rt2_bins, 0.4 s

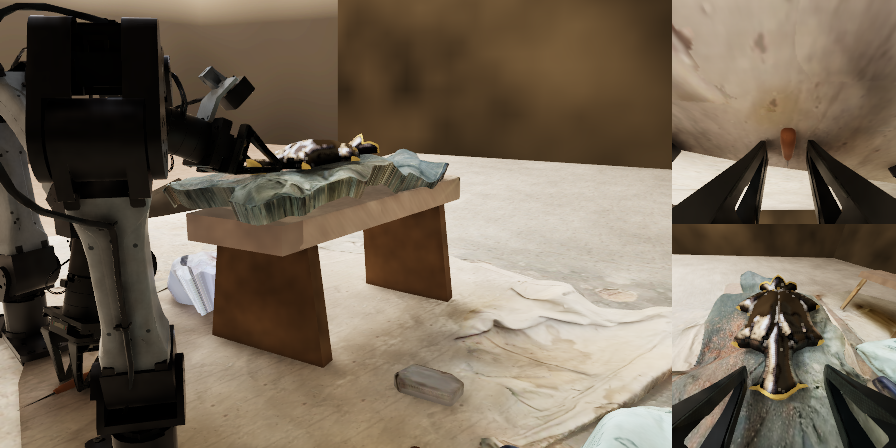R 257 -66 300, 91 -14 -39, -11 -99 10, 80. L 8 27 19, -26 -6 -96, 22 -98 0, 42. Camera -189 -745 415, 64 73 -24, 75 -66 0

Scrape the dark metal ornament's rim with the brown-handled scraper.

0 128 128 128 129 129 129 48 128 128 128 128 128 128 145
